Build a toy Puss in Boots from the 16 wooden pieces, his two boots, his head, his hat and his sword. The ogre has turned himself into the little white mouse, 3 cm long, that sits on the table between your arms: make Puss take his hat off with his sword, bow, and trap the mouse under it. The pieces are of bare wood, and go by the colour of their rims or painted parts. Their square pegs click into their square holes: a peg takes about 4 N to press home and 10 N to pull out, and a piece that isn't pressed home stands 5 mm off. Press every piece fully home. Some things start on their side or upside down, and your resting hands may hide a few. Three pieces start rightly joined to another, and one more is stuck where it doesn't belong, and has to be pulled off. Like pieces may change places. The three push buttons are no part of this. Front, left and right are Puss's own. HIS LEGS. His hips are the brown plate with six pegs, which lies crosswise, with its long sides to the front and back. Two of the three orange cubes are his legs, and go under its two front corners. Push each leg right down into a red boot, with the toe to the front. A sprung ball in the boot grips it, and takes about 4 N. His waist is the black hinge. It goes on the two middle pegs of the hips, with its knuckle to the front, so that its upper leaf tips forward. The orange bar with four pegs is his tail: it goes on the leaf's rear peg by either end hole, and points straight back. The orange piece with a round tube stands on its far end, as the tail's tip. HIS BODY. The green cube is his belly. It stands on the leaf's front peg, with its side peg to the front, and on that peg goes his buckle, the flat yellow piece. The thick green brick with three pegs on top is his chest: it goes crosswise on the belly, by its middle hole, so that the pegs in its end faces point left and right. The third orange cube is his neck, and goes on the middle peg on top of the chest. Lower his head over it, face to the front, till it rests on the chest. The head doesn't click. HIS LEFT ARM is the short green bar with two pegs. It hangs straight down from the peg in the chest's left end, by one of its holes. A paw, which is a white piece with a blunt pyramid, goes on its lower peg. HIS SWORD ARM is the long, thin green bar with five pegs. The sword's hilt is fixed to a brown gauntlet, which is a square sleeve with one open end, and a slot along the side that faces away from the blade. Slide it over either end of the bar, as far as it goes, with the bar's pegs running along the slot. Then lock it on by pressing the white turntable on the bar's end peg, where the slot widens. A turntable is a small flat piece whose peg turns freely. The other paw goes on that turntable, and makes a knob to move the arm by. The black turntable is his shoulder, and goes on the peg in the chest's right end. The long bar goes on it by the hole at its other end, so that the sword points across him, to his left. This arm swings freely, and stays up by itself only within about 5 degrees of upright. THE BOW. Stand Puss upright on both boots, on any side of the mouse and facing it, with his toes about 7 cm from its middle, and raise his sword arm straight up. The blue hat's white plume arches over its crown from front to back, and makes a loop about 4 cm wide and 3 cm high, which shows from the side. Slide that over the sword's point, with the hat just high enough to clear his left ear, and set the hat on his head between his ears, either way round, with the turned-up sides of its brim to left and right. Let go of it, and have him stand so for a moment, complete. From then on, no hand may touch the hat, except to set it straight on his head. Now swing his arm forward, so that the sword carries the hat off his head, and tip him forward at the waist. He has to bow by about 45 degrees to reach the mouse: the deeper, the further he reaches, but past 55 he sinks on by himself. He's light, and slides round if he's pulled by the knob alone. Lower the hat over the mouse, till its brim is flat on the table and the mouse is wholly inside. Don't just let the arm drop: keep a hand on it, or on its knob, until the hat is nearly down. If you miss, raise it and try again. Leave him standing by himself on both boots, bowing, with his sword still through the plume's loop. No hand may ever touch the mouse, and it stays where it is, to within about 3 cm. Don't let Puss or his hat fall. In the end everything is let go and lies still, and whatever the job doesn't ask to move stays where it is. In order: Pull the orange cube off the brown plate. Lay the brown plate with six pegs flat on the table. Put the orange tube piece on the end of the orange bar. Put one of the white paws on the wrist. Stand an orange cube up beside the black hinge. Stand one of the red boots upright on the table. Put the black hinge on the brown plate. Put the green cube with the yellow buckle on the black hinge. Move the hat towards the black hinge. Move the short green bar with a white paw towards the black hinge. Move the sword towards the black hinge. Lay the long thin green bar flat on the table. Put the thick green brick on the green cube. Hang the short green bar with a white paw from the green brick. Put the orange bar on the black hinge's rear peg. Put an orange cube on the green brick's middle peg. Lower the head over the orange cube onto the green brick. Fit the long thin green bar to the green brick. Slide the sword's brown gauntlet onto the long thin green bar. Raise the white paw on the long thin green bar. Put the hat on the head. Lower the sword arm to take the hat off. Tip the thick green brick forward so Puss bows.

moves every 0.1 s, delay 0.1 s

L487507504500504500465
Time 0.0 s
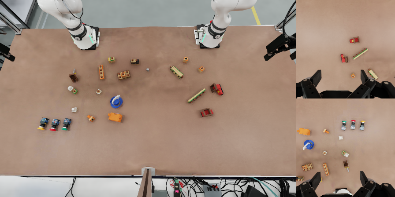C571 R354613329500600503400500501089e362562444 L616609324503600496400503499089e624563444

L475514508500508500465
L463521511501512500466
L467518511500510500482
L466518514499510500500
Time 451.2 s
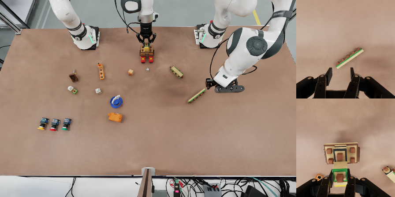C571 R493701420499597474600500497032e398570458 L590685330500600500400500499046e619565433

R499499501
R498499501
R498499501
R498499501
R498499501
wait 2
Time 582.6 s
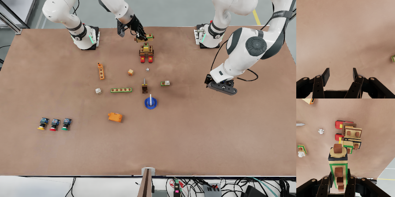C571 R493679419551586503490502599032e371562454 L590685330500600500407500538058e619565433

R503496505503509501490
R503496504503509500490
R502495501503508500490
R502494498502506500490
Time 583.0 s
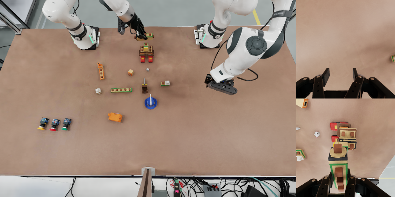C571 R493680423550587502496500600032e371562455 L590685330500600500407500538058e619565433

R503493496501504500490
R503492495501504499490
R503492495501503499490
R504492495501503499490
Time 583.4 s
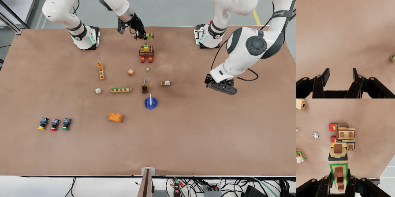C571 R493680422549587502498499600032e371562455 L590685330500600500407500538058e619565433

R503493496
R504494498
R503496500
R503498501
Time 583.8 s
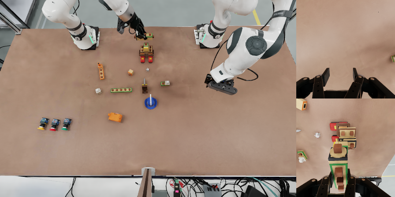C571 R493678421550587501500499600032e370562455 L590685330500600500407500538058e619565433

R502499500
R502500500
hold
hold
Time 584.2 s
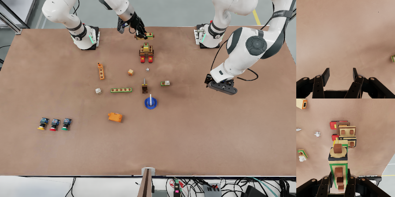C571 R494677421551586501500499600032e370562455 L590685330500600500407500538058e619565433

R500502501
R500502501
hold
hold
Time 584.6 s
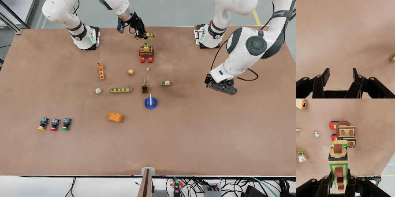C571 R494678422550587501500498600032e370562455 L590685330500600500407500538058e619565433

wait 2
R501510501
R500518502500501500490
R500524503
R501526503
R502521502
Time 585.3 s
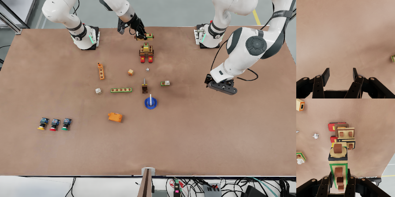C571 R493681422549587502501497600032e372562455 L590685330500600500407500538058e619565433

R502518501
R502515500
R502513499498501498490
R503513498498501498490
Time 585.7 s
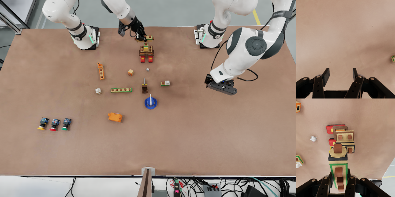C571 R493685423549587502501497600032e375562454 L590685330500600500407500538058e619565433

R503512498497500498490
R503512498
R503511497
R503509497
